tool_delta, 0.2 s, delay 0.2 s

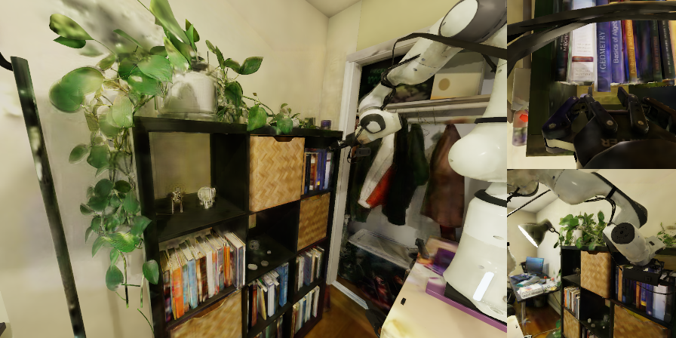R 463 67 1034, -54 44 72, -80 -1 -60, 52. Camera -46, 0 19 98, 100 -2 0

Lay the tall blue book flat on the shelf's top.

R484501549497495498499
